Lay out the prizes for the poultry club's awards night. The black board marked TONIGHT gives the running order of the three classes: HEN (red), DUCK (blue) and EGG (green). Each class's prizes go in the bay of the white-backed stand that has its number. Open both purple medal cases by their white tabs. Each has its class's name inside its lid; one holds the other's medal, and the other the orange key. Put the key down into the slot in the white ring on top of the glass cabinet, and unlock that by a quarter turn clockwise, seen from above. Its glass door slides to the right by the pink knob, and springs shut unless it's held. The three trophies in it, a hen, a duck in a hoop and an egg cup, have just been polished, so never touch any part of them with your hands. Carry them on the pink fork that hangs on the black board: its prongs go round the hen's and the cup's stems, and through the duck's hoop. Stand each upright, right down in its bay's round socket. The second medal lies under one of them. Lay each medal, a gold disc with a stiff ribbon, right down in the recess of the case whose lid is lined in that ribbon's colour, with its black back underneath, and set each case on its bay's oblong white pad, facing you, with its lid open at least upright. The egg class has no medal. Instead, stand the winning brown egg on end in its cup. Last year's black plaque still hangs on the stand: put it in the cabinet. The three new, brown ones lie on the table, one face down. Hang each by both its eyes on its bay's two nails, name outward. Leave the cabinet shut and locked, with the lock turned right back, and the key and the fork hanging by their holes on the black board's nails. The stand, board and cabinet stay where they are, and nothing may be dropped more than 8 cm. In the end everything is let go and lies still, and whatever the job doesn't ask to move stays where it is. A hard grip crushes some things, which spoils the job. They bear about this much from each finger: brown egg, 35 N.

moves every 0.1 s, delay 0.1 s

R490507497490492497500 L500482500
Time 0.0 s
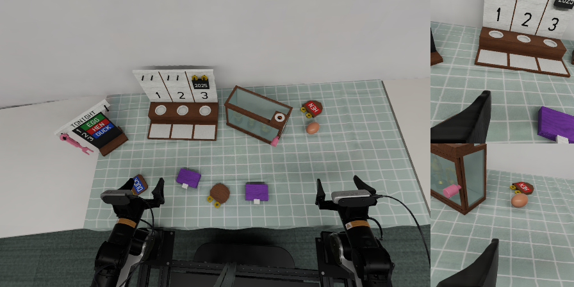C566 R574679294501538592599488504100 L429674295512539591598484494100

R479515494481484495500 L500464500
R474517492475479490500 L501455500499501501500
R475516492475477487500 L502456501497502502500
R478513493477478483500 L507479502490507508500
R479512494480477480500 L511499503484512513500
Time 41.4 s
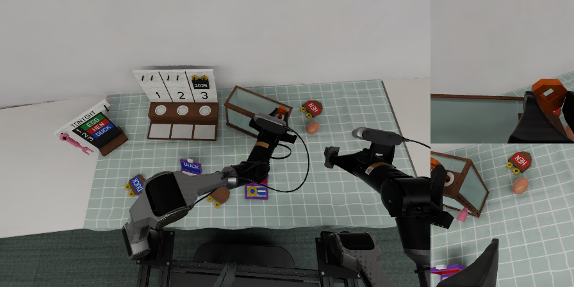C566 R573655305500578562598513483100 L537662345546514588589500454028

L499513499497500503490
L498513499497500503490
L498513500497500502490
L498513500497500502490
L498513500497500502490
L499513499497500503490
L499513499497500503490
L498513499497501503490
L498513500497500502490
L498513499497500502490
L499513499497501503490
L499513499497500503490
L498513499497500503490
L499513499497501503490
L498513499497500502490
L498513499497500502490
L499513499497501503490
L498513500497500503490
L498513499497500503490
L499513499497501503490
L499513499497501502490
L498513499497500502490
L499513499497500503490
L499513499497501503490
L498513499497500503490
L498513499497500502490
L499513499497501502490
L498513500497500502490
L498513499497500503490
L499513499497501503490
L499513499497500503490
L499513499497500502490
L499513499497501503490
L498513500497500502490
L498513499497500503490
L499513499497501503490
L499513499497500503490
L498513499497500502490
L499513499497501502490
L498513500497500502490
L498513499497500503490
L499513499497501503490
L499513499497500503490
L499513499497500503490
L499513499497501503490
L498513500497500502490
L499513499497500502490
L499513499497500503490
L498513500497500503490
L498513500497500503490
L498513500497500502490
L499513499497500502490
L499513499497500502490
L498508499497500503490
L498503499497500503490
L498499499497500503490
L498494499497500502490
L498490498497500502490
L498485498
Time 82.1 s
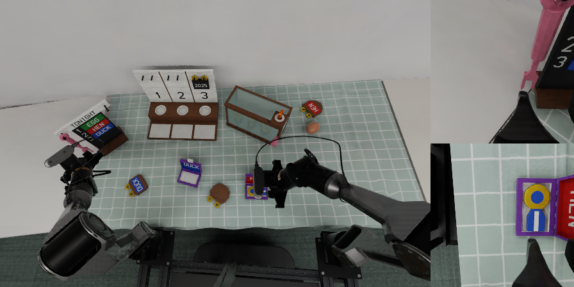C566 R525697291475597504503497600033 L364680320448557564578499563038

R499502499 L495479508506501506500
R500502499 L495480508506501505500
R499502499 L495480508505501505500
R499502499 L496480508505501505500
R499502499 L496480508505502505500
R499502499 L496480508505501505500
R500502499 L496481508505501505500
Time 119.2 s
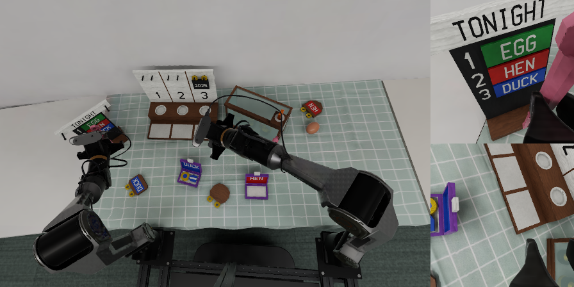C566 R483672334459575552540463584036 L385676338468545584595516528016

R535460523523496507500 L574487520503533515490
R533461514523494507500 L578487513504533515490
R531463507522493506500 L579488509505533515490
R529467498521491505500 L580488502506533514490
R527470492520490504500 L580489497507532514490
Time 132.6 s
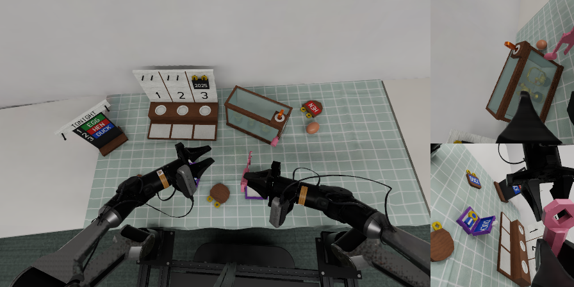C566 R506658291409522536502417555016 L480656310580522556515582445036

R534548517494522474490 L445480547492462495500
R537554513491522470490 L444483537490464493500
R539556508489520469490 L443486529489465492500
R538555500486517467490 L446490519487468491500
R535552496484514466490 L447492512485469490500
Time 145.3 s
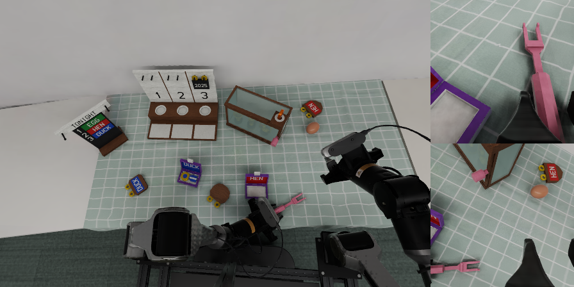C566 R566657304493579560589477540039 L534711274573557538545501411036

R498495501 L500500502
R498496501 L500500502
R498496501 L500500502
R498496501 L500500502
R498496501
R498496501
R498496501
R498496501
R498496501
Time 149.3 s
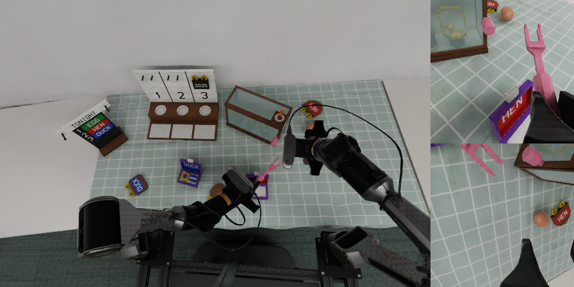C566 R553667317507589545502455589044 L514686297567552553566491425016

R475519513494462468500 L450525552499480506490
R472520511495462467500 L447530550500479507490
R471520510495462467500 L444534547500479509490
R468522510496461466506 L462524529500487506490
R466523510496459465506 L482512513500494503490
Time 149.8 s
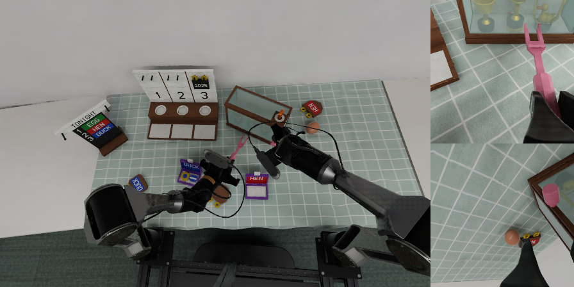C566 R540676323519587545439474575045 L493696319543557570586498449016

R477524511497470473500 L495504502
R490524512499481481500 L500502498
R499515509500492490500 L500501498
R501507505500496495500 L500502498
R502503501500498497500 L500502498
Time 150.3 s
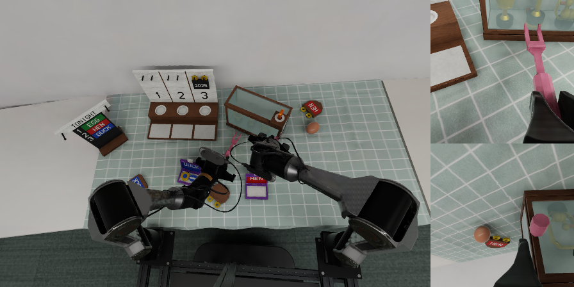C566 R532684327526583550413497550049 L490698321540557572588499452016

R503502500500499497500 L500502498
R504502500 L500502498
R504502500 L500502498
R504503499 L500501498
R504503499 L500501498
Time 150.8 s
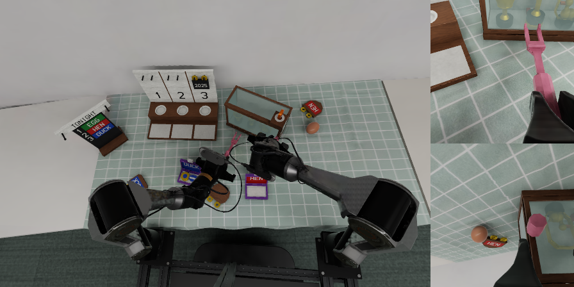C566 R531684327525582551413497549049 L490698321540557572588500452016

R504503499
R504503499
R504503499
R503502499
R503502499
R506510505
R508517509
R509521510
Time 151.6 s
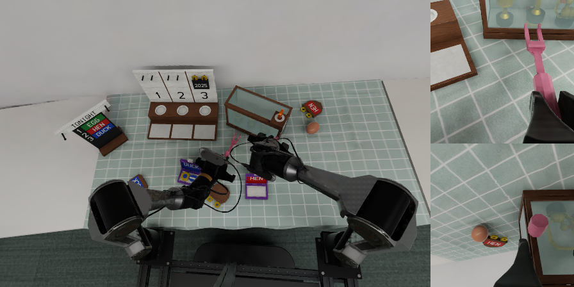C566 R532685328526582551413498548049 L490698321540558571588500452016

R507515507
R506512507
R506511506
R507511506
R507511505
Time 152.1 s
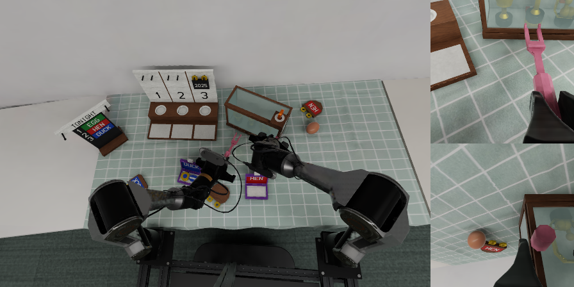C566 R533691331526582551412498548049 L490698321540558571587500451016

R507508504
R507508504
R507509504
R506510505
R506508503
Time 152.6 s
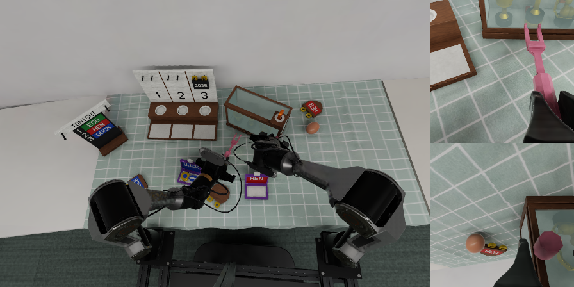C566 R534694333526582551412498548049 L490698321540558571587500451016

R505505502
R505503500
R504502500
R504502500
R504502500
R504502500
R504502500
R504502500
R504501500
R504501500
R504502500
R504501500
R504501500
R504501500
R504501500
R504501500
R503501499
R502501499
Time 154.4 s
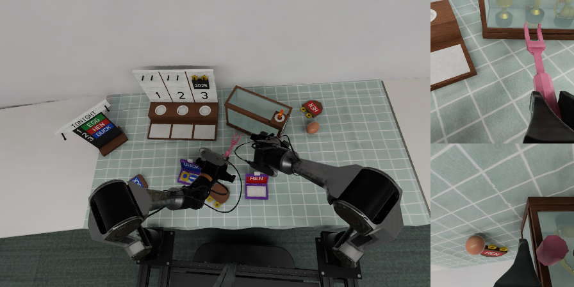C566 R535695334526582551412498548049 L490698321540558571587500451016

R502501499
R502501499
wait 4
R501500500500500499460
R501500500500500499460
R501500500499500499465
R500500500500500500481
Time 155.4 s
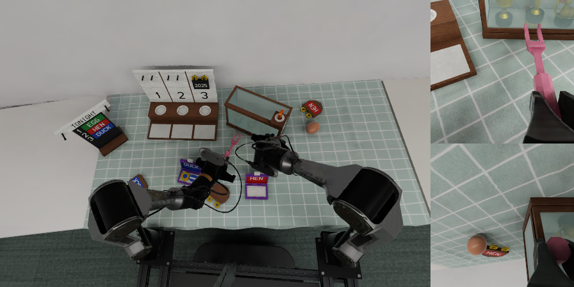C566 R535695333527582551412499548020 L490698321540558571587500451016

R500500500500500500481
R500500500500501500481
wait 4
R502500499
R505500497
R505500497
R507500496
R509500495
R509500495
R507500496
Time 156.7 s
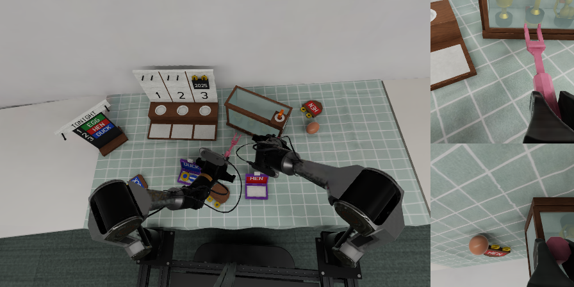C566 R536695333527582551412499548020 L490698321540558571587500451016

R505500497
R504500498
R504500498
R503500498
R503500498
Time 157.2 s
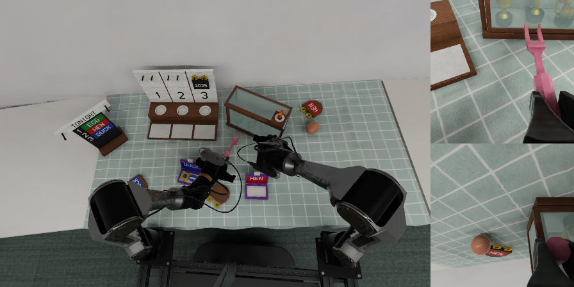C566 R537695332527582551413499548020 L490698321540558571587500451016

R503500499
R503500499
R503500499
R503500499
R503500499
R502500499
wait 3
R514500493
R526501486
R535501481
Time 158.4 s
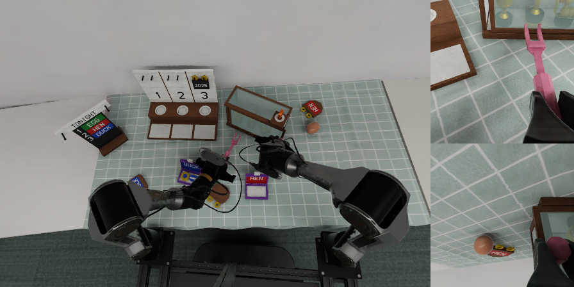C566 R540695331527582551413499548020 L490698321540558571587500451016

R538501480499500499490
R538501480
R538501480
R539501480
R539501480
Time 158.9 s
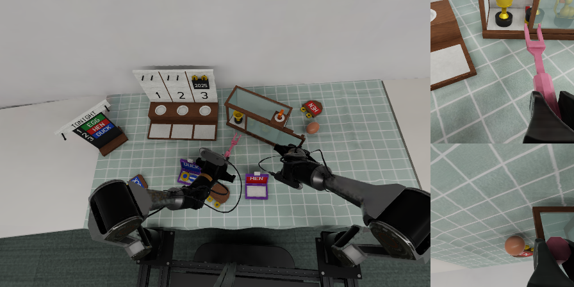C566 R555695322527582550413499548020 L490698321540558571587500451016

R527500486
R524500488
R523500489
R523500488
R517500492
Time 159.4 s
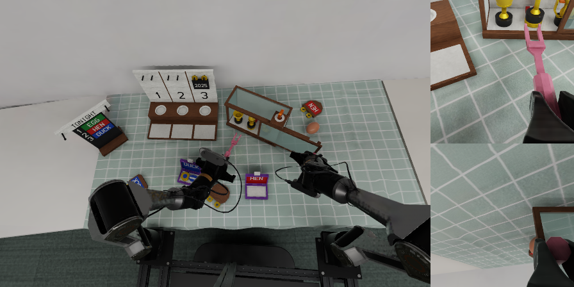C566 R566695316527582550413499548020 L490698321540558571587500451016

R514500494
R513500494
R512500495
R511500496
R508500497
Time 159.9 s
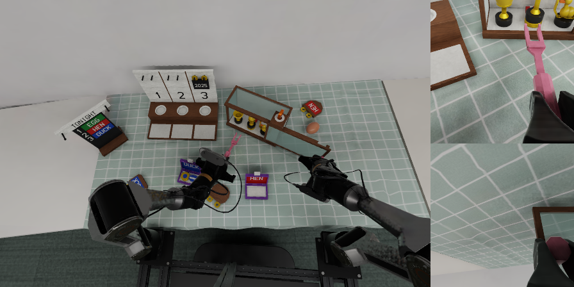C566 R571695313527582550413499548020 L490698321540558571587500451016

R508500497
R508500497
R509500497
R506500498
R504500499
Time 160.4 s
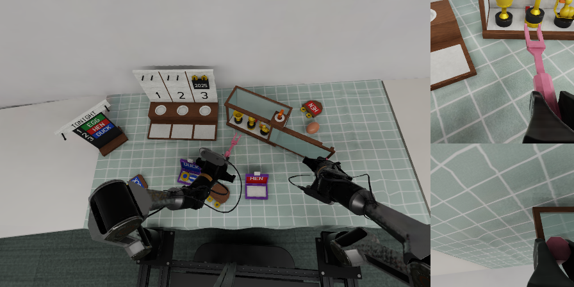C566 R574695311527582550412499548020 L490698321540558571587500451016

R502500500
hold
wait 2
L508501505
L515502509
L519502511
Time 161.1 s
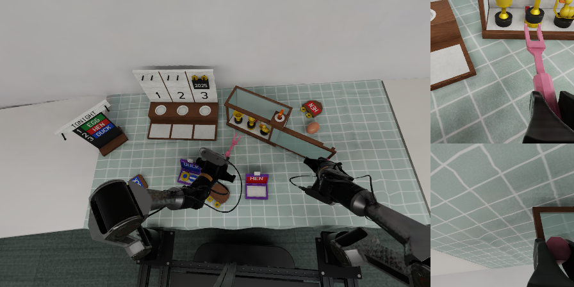C566 R575695311527582550412499548020 L491698321540558571587500451016

L518502511
L512502508
L508501508
L507501509
L506500510
